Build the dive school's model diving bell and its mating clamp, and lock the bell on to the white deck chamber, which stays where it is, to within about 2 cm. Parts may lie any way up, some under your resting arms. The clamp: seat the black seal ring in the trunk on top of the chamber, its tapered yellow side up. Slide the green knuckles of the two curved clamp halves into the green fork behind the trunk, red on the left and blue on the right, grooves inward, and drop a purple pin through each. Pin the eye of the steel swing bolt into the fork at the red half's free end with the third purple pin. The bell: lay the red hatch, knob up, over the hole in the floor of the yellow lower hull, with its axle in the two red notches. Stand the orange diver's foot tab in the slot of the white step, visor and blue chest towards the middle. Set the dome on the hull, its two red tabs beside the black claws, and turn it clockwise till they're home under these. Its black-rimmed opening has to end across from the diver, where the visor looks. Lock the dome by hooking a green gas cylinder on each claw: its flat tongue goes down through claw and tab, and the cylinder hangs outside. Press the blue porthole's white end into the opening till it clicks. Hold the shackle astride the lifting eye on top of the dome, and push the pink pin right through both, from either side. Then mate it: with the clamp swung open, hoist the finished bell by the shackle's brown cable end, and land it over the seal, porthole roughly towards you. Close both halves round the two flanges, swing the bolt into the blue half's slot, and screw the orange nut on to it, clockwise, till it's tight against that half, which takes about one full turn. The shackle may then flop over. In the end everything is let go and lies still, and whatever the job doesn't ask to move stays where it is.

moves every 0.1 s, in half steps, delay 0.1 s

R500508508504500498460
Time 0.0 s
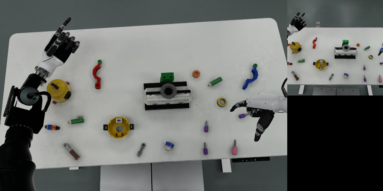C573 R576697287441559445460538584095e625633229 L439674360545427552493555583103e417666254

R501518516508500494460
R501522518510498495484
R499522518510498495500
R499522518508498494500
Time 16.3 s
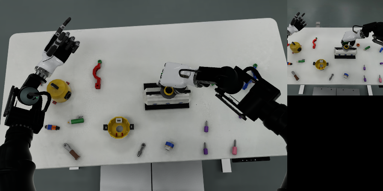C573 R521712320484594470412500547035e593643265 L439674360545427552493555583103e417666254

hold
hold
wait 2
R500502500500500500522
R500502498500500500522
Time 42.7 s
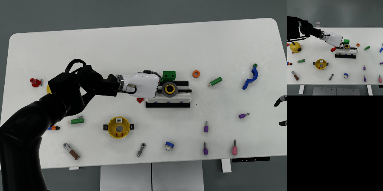C573 R599684292428569493486496599047e625615206 L501713322510597522595497469009e436632270

hold
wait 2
L502500502
L504500504500500498495
L508500504
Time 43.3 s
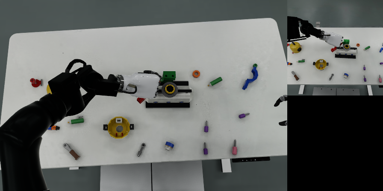C573 R599684292428569493486496599047e625615206 L501712323511597522595496469009e436632270

L512502507
L512500505
L510498503
L506496502
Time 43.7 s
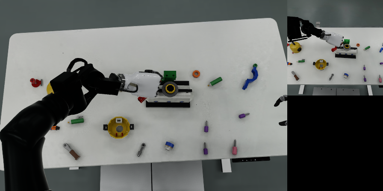C573 R599684292428569493486496599047e625615206 L502713323510597521595497469009e437633271

L506496502
L506498502
L506498502
L504498500
L504496500
L504496500
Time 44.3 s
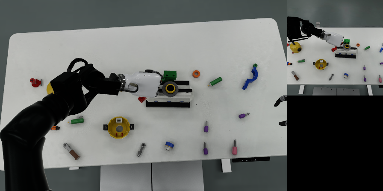C573 R599684292428569493486496599047e625615206 L502713323511597521595496469009e437633271

L504496502
L502496502
L502498502
L502498502
L502496502
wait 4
L496498498
L492498496
L488500493
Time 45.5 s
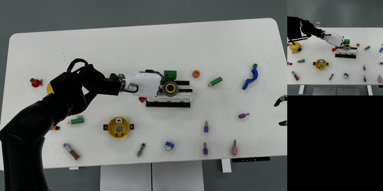C573 R599684292428569493486496599047e625615206 L503712323512597522595495470009e437633271

L488504495
L488508495
L490510495
L490510495
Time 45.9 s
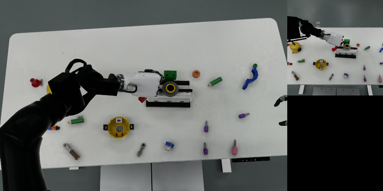C573 R599684292428569493486496599047e625615206 L502711323513597522595494470009e436632270

L490510495
L490510495
L492506496
L496506496
L498504498
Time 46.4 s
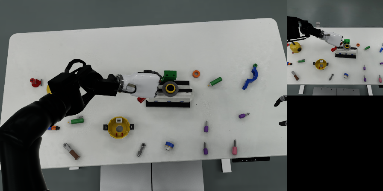C573 R599684292428569493486496599047e625615206 L501712322511597522595496469009e436632270

hold
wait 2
L502504504500502502495
L504508508500506504495
L506504504
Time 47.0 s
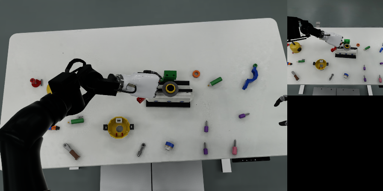C573 R599684292428569493486496599047e625615206 L501713323510597521595497468009e436633271

L506500500
L506498500
L506496500
L504498498
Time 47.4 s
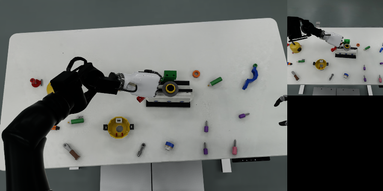C573 R599684292428569493486496599047e625615206 L501714323509597521594498467009e438634271

hold
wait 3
L502498502
L504498502
L510500505
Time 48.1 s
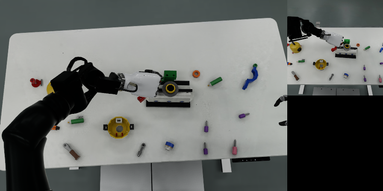C573 R599684292428569493486496599047e625615206 L502713323510597521594497467009e438634271

L512500507
L510500507
L506498504
L506498502
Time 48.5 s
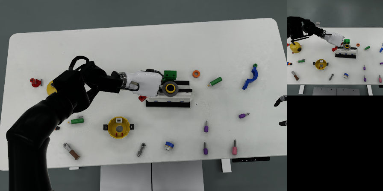C573 R599684292428569493486496599047e625615206 L503714324510597521594498467009e439635271

L504496502
L504496502
L504498502
L504498502
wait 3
L506498504
L512498507
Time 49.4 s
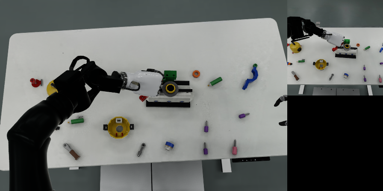C573 R599684292428569493486496599047e625615206 L504714324510597521594498467009e440635271

L510498507
L508498506
L510498507
L510500507
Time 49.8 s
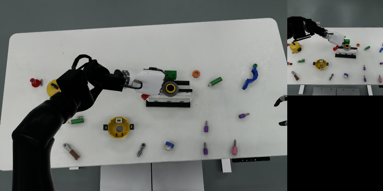C573 R599684292428569493486496599047e625615206 L505713326510597521594498467009e442636271

L506500502
hold
hold
hold
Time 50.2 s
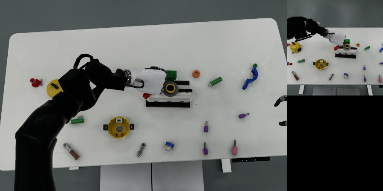C573 R599684292428569493486496599047e625615206 L506713326510597521594497467009e443637271

L498500500500500500520
L498500500500500500520
L498500500500500502513
L496504498
L496504498
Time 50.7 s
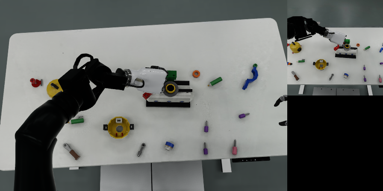C573 R599684292428569493486496599047e625615206 L507713326511597522594497467020e443637271

L496504498
L498502498
L498502500
hold
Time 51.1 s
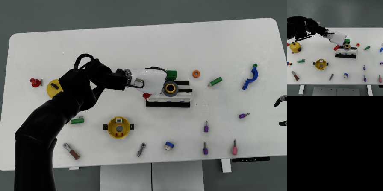C573 R599684292428569493486496599048e625615206 L506713326510597521594498467020e443637271

hold
hold
hold
R498510504500498494485 L500490500
R496522506501498488485 L500480500
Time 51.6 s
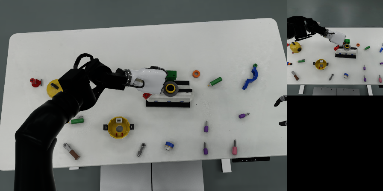C573 R599684292429570493486496599046e625615207 L506713326509597521594498467020e443636271

R492526508503496486492 L500472502
R492526508503496486500 L502472502
R492528508503496486500 L502472502
R492516504502498494500 L502480502
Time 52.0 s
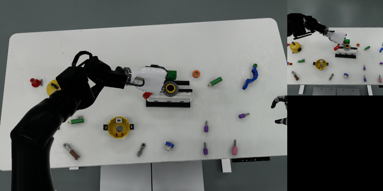C573 R598690294437577493484496599037e626616208 L506709326509597521594498467020e442633271

R492516504502498494500 L492484500498496496500
R496524506503498488500 L484484495494492496500
R492530506501496486500 L478482497494488496500
R492530506501496488500 L480480495494488494500
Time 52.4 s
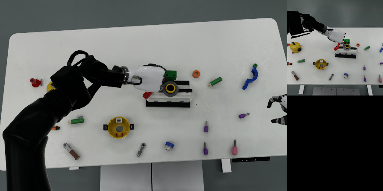C573 R598694295443582493482496598037e626617210 L504706325510598519595496470020e439631271

R492530506503496488500 L480480495494488494500
R494518502502496492500 L488486499498494496500
R492518502500496492500 L486488499498492496500
R494524506501498488500 L480490495494488496500
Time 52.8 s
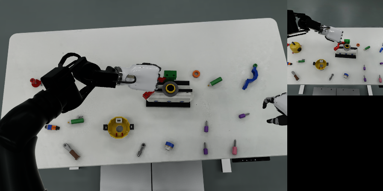C573 R597699296451587493479496598037e627619212 L501704324512598516597492477020e433628269

R490528505503496488500 L474490494492486496500
R490530505503496488500 L474490494494486494500
R492530506503496488500 L474490492494486494500
R492518502500498494500 L482494497496492496500
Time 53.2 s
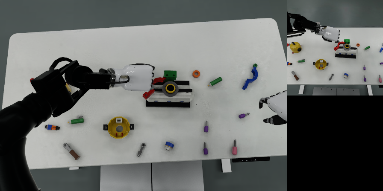C573 R596704297459591494477496597037e627621215 L496702322514598513598488486020e429626268

R492518502500498492500 L482494497496492496500
R496524506501498488500 L480492493494490496500
R490530505501496488500 L474492492492486496500
R490530505503496486500 L474490494494486496500
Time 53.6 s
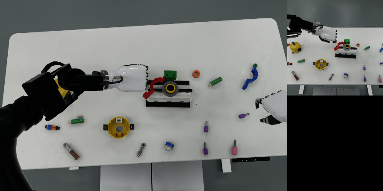C573 R595709299467594495475496597037e627624218 L492701321516598510599485494020e424625266

R490530503503496486500 L472492494494486496500
R492520502500496494500 L482494497496492496500
R492520502500496494500 L482494497496492496500
R496526504501498488500 L480492493494488496500
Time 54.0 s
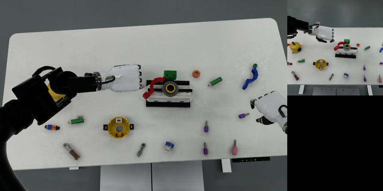C573 R594713299473596496473497596037e627626221 L488700320517598508598483501020e420623264

R490530503501498488500 L474492492492486496500
R488530505501496488500 L474492494494486494500
R490530505501496486500 L472492494494486494500
R492520502500496492500 L482496495496492496500e492488492
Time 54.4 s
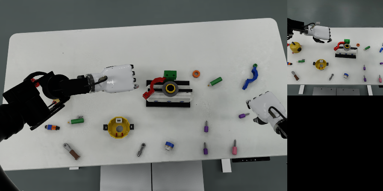C573 R594719301485599497471498596037e626630225 L483699318521598505597479511020e415622261

R492520502500496494500 L484496497496492498500e494488492
R496526504503498490500 L484490495494490496500
R494532504503498488500 L478490495494486494500
R492532504501496490500 L476490495494486496500
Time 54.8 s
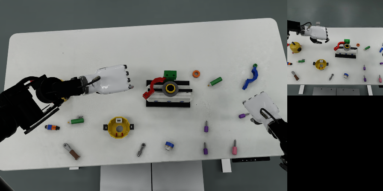C573 R593723302490600498469498595037e626633228 L480699317523597502596477518020e413621259

R492530504501496490500 L476492493494488496500
R494524504500498492500 L480492497496490496500
R494514500 L478494495494490496500
R498504500 L474492492494486496500
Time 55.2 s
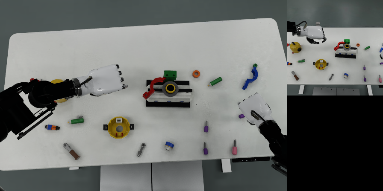C573 R592728302496600499467500594037e624637231 L476698315525597500593475526020e409620256

L472492492492484494500
L472490492492486494500
L474492492494488496500
L476492493494488496500
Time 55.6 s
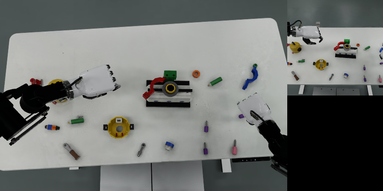C573 R591728302496600499467500594037e624638232 L470696313529596498589474537020e405619252

L474492492494486494500
L470492492492484494500
L470492492492484496500
L476492495494488496500
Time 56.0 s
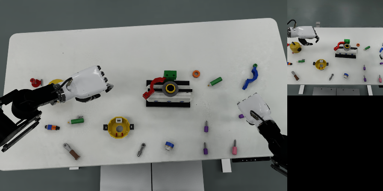C573 R592728302496600499467500594036e624638232 L466695311532595496585473545020e401618248

Re502508492 L476490495494488496500
Re502508492 L474492492492486494500
R500508492 L472490492494486494500
L471492490494486496500
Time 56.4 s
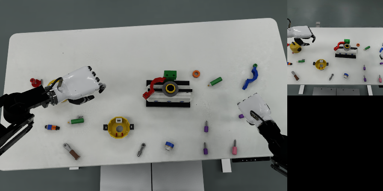C573 R592729302497600498467501595036e625638231 L460694310537593494579472555020e398618244

R498494506 L476492493494486496500
R498496504 L476492495494486494500
L474492492492486494500
L471492490492486496500
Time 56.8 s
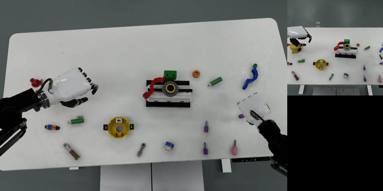C573 R592728302497600499467500595036e625639231 L455693308540591493572473564020e395617239

L473490490494486496500
L476492495494488496500
L476492495494488494500
L474492492494486494500
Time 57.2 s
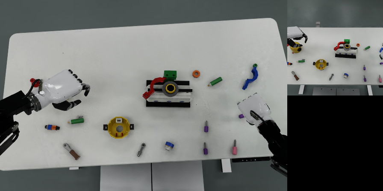C573 R592728302497600499467500595036e625639231 L450692306544590493566474571020e393617234

L473492490492484494500
L472490492492484494500
L476492495494488496500
L476492493494488496500
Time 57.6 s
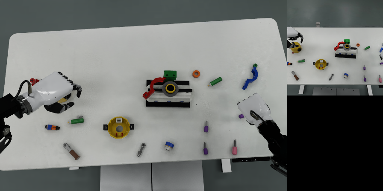C573 R592728302497600499467500595036e625639231 L445691304548588493558475578020e391617230

L474492492494486496500
L470490492494484494500
L472490492492484494500
L476492493494488496500
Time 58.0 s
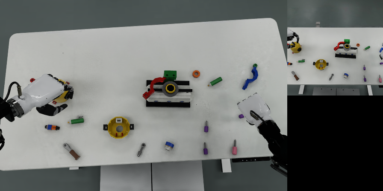C573 R592728302497600499467500594036e625639231 L439689302552585493548478585020e389618224

L476492493494488496500
L474492492494486494500
L472492492494486494500
L473492490492486494500
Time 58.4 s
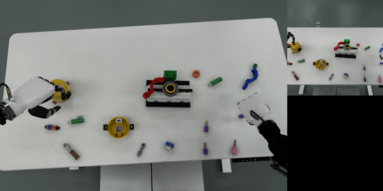C573 R592728302497600499467500594036e625639231 L435688301555583494541480589020e388618220

Re502508492 L476492493494486496500
Re502508492 L476492495496486496500
R503508490 L478490493494488494500
L478492495494488496500
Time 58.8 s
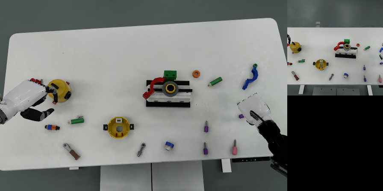C573 R592729301497600498467501594036e625640230 L430687299559581494531484594020e387619215

R500494506 L480490497496490496500
R502496506 L482490497496490496500
L482492497498490496500
L486494499498494498500
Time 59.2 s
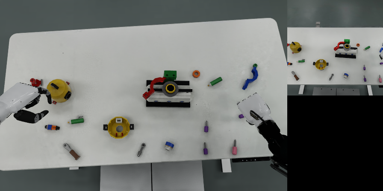C573 R591728302496600499467500594036e625640230 L427686298560580496525486596020e386620212

L490494497498494498500
L490492499498494498500
L490494497498494496500
L490494499498494496500
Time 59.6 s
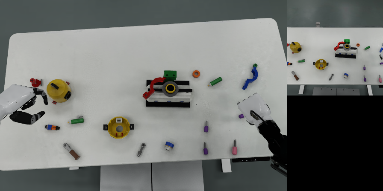C573 R592728302497600499467500594036e625640230 L424686297562578497521488597020e386621210

L490494499498494498500
L490494499
L492494500500496498500
L492496500498496498500
